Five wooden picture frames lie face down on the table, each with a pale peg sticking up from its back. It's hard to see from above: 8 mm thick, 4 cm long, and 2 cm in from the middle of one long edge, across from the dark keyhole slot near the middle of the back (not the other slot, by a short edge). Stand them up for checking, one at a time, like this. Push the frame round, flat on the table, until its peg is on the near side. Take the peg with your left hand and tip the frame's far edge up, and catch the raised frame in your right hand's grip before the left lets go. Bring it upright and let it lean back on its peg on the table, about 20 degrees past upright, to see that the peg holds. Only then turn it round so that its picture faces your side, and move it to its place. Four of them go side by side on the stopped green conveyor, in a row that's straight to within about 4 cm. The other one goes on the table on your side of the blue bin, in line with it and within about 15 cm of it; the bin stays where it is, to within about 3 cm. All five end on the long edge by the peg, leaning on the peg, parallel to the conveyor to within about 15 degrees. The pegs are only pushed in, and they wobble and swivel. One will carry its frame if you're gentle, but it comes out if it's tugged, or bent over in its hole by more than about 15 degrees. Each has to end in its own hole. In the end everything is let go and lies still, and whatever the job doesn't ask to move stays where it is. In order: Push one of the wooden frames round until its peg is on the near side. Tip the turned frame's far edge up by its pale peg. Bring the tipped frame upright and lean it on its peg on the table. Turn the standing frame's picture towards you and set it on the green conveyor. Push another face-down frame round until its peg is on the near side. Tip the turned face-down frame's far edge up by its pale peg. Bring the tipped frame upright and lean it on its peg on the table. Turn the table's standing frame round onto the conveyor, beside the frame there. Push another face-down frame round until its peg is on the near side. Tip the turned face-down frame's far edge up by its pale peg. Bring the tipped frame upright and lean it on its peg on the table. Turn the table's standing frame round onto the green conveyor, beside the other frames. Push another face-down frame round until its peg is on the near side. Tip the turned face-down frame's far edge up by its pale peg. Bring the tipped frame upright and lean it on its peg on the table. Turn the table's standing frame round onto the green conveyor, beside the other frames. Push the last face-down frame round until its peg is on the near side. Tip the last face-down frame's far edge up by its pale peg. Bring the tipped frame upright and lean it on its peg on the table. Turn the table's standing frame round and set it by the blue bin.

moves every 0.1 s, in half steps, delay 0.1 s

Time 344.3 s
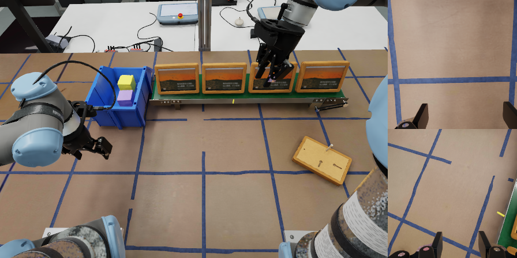C556 R553628380474595481463508593045 L413659331501600500600499498088

R718500416526454484500
R718506416524452484500
R718510416524452482500
R718546416522452482540
R718582414522452480540
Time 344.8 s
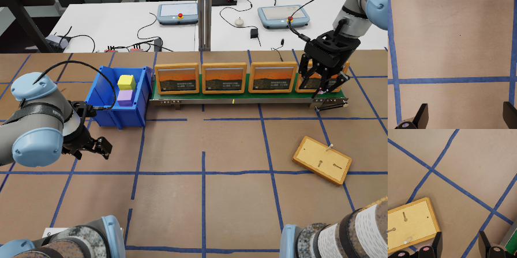C556 R586628368485598490442500581045 L413659331501600500600499498088

R710628418518454480540
R704662420518456480540
R668684432514462482528
R636696444510470486514
R590676460506480490500
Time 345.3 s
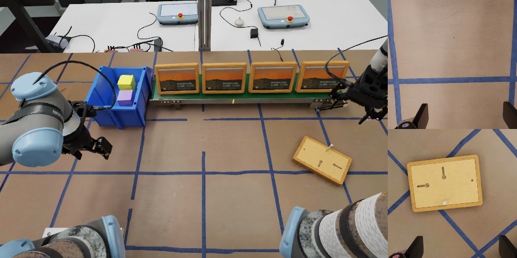C556 R616647357496600498424499565086 L413659331501600500600499498088

R554654474504488494500
R530606484502494496500
R514568490
R508538494
R504518498
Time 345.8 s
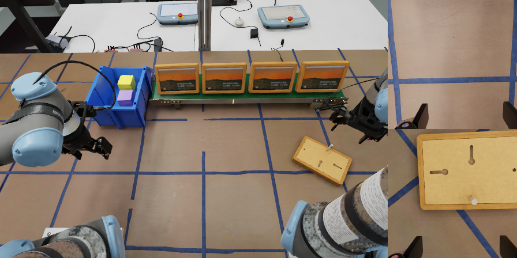C556 R625668353500600500420500560087 L413659331501600500600499498088

R502508498
R502504500
hold
hold
hold
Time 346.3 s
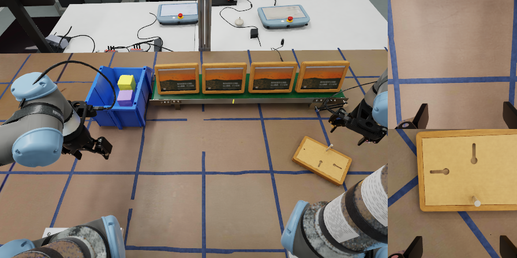C556 R625670353500600500420500560087 L413659331501600500600499498088

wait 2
R500510500
R500524502
R500560502
R500594500
R498604500
R498604498
R492578492
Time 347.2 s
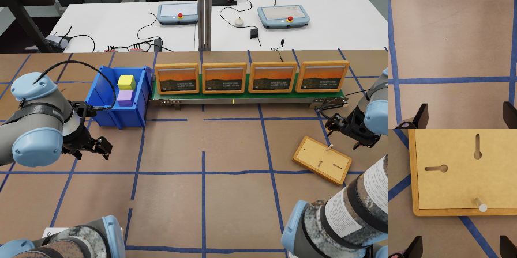C556 R626679353500600500420500560087 L413659331501600500600499498088

R486554484
R472532452500518500500
R460516422500534500500
R438508390500558500500
R422502368500576500500
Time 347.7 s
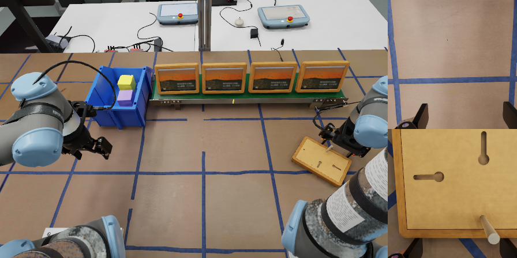C556 R623687348500600500424500565087 L413659331501600500600499498088

R402500360500590500500
R386500360500596500500
R368500370500600500500
R356502380500602500500
R342502396500602500500
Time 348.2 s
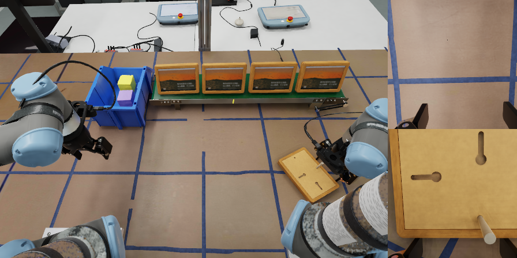C556 R608687328500600500460501592087 L413659331501600500600499498088

R332502410500602500500
R324502430502602500500
R318502446502602500500
R314500468502602500500
R312500484500604500500
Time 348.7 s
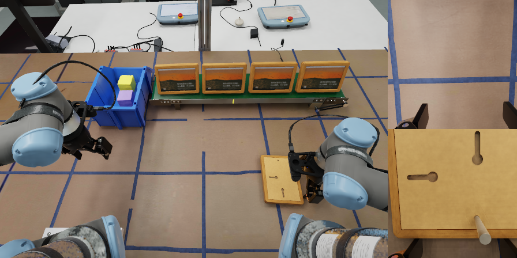C556 R583687316500600500513500599087 L413659331501600500600499498088

R310500508500604500500
R308500528500606500500
R308500550500608500500
R308500568500610500500
R314500590500612500500
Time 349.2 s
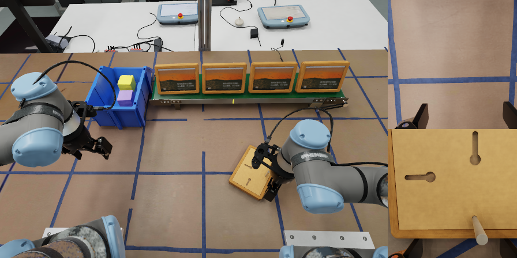C556 R558687317501600500559500581087 L413659331501600500600499498088

R320502608502612502500
R334502626502612502500
R350502640502610502500
R376502642500602500500
R398502642500594500500
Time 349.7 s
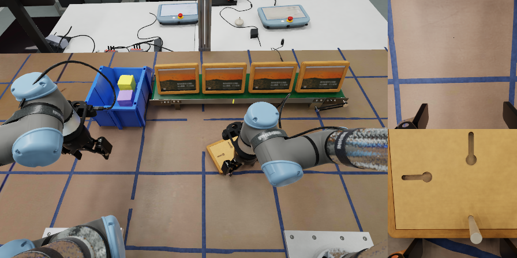C556 R533687333500600500593500536087 L413659331501600500600499498088

R428502618500572500500 L502502500
R452502594500552500500 L504502500
R472474558500532500500 L530504506496500500500
R486448532500518500500 L556506512
R492408512500508500500 L604508524490500502500
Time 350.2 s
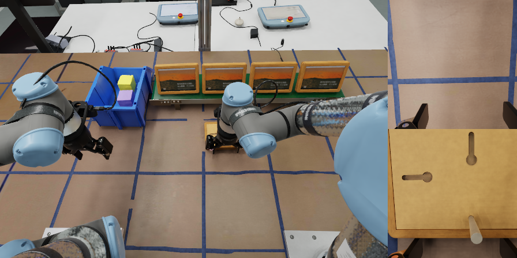C556 R522687349500600500600500501087 L414659331501600499600499498088

R496374502 L642512534486500502500
R502352500500498500474 L678514542482500502500
R508340502498492500474 L700518546480500502500
R536338518490468498474 L714520548480500500500
R564338536484446496490 L722520550478500500500
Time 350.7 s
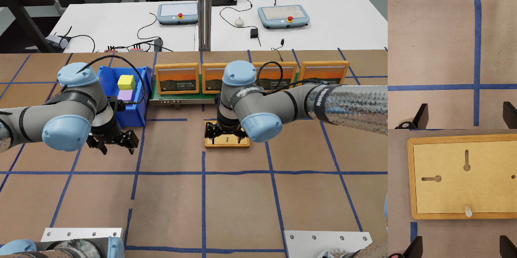C556 R522669350500600499600500500080 L435661336500600492600500498088

R606372562472410498488 L726522550478500500500
R638406582462384500500 L728522548478500500500
R666440596454362506500 L728522548478500502500
R682468606448350512500 L728522548478500502500
R692482612442344522500 L728522548478500502500
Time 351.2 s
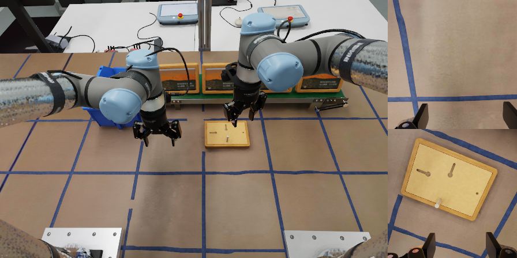C556 R538652360505599486590502544061 L468664344500598481600499498088

R700490616436338528500 L728522548478500500500
R694494614436344534500 L728522548478500500500
R690496610436350538500 L726522548478500500500
R656498590444378536500 L714520546480500500469
R624500570454406530500 L702518544482500500469
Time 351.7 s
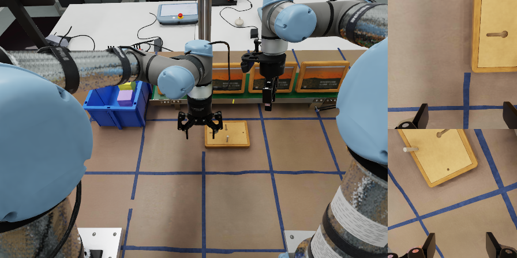C556 R563650376513593465537528589061 L502667352500595470600499498088

R582500546470438522500 L662516534484500500469
R548500528482464514500 L624512524488500500490
R524500514490482508500 L580508514492500500482
R512500508496492504500 L546504508
R506500504 L524502504
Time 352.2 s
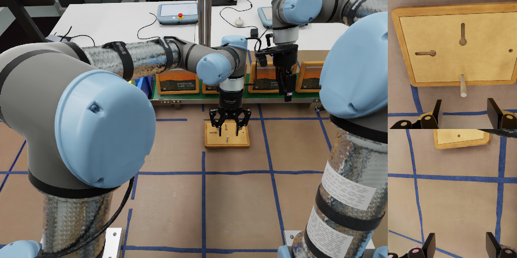C556 R576650383516588455503545589061 L525669357500593463600499498057

L512502502
L506502500
hold
hold
L496500498
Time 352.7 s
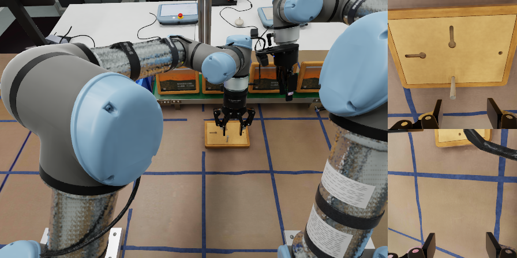C556 R576650384516588455501546589061 L528670358500592462600499498056

L496500498
L496500498
L496498500
L498496502
L498496502
L500496502
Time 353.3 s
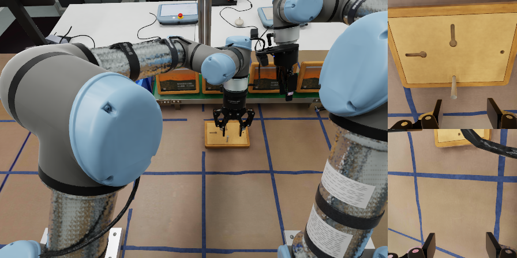C556 R576650384516588455502545589061 L527670357500592462600499498056

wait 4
L496500500
L492502500
L484510498
L478520498
L480542498
L484560498500498500500
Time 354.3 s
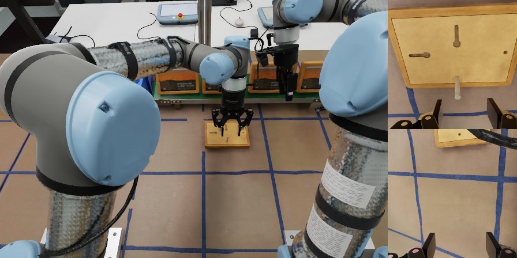C556 R576650384516588455502545589061 L526670358500593462600499498056

L490560498
L494558498
L496542498500498502460
L498528498500498502460
L498518498500498502460
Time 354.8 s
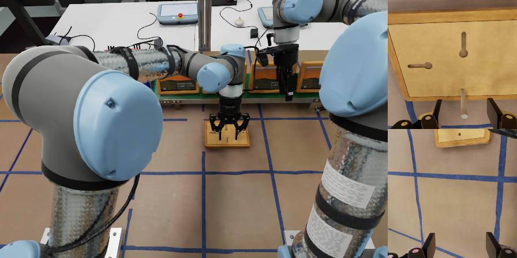C556 R576650384516588455502545589061 L525677358500593462600499499056

L498512496
L498510496498500500460
L498508496498500500473
L498508496498500500484
L500504498500500500484
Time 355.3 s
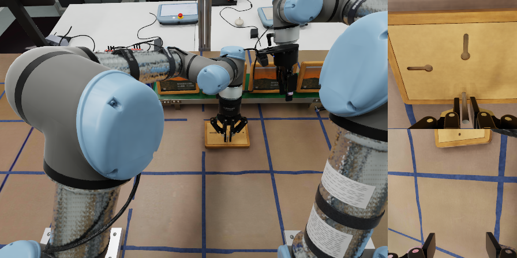C556 R576650384516588455502545589061 L524679358500593462600500499012

L500502498502500500493
L500502496506500500493
L500496494518500500493
L500492490528500500493
L500486486540500500493
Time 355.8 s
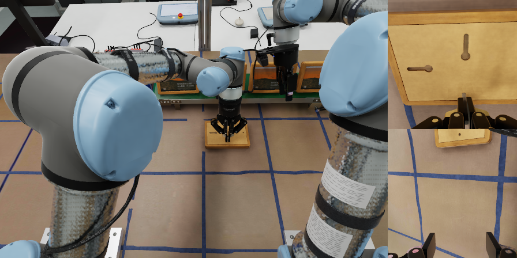C556 R576650384516588455502545589061 L524679358500594465600499499007

L500478482550500500493
L500474482558500500493
L500468482564500500493
L500468482566500500493
R498500500 L500470482568500498493
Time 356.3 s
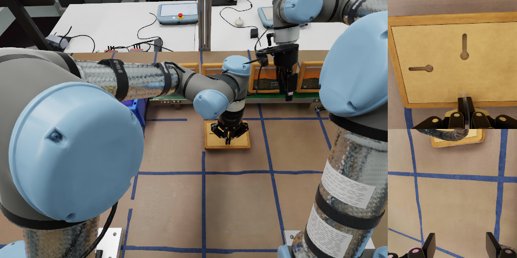C556 R576650384516588455502545589061 L524677355500599490600500499007

R488502496 L502476482568500498493
R476504492 L502480482568500498493
R438508482496500500500 L502486482568500498493
R404510472494500500500 L502490482568500498493
R366514460490498500500 L500496482568500498493
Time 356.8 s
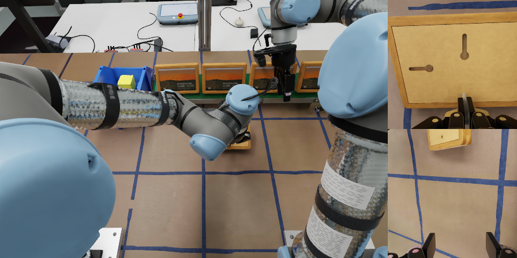C556 R573650383516588455502546589061 L524675352500597525600501499007

R338518452488498500500 L500500482568500498493
R320520448488498500500 L500506482564500498493
R310522444488498500500 L500510482560500498493
R312522444488498500500 L500510486548500498493
R316522444488500500500 L500510488538500498493
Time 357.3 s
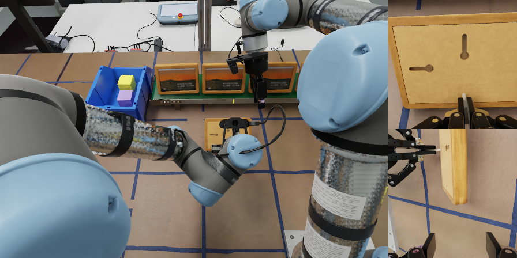C556 R549652376517585450501550586061 L524676349501583556600500498007

R348518454490500500500 L500508492526500500493
R376516462492500500500 L500506496516500500493
R418510474 L500502498508500500493
R448508484
R472506490
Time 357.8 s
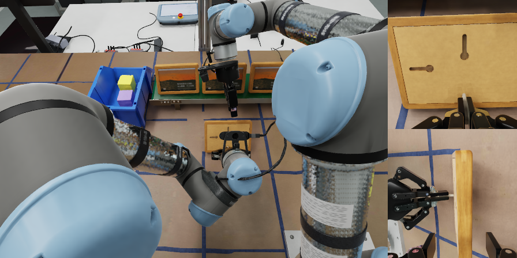C556 R528655370517583447501554584061 L524678348501575566600500498007

R486504494 L502496500
R494504496 L502496502
R496502498
hold
hold
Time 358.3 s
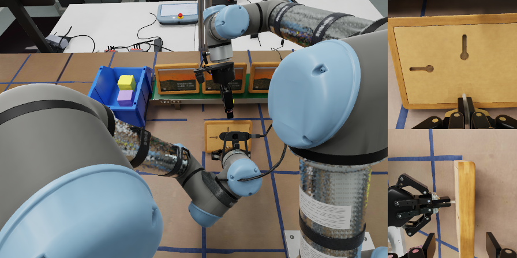C556 R525655369517583446501555584061 L524678348501575566600500498007

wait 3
R502512494
R502522490496500500500
R500548476492500500486
R500568466488498500486
R500568464488498500486
R500562468490498500490
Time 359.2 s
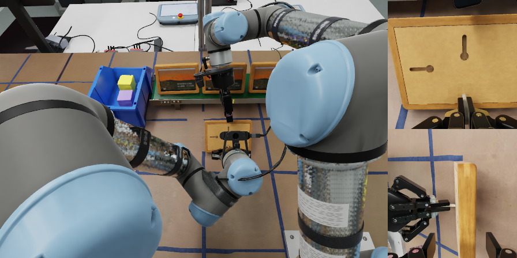C556 R525660367517581444501557582055 L524677348501575566600500498007

R500542478494500500500
R500526486
R500514492498500500460
R500508494498500500460
R500504496500500500460
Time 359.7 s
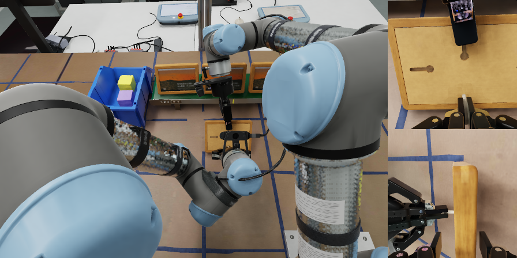C556 R525666364517579441500560580048 L524677348501575566600500498007

hold
R500502500500500500467
R500500500500500500478
R500498500500500500478
R500498500500500500478
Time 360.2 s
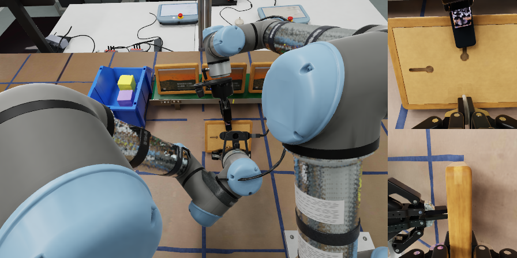C556 R525667363517579441500560580022 L524678348501575566600500498007

L500500500502498500537
L500500500502498500537
L500498500502498500537
L500496498500500500537
L502468488500500500525
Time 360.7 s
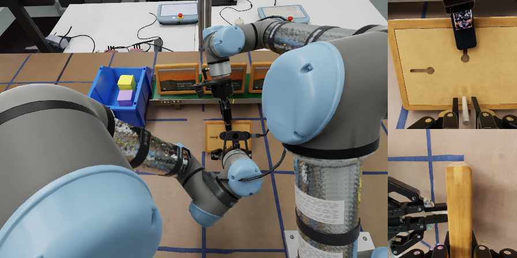C556 R525667363517579441500560580022 L524677348501574567600500499026

L500434480498502500510
R500494502 L490398476
R500488502 L480372474
R500468502506500500490 L440392476492500500540
R500450500512500500490 L404420480488500500540
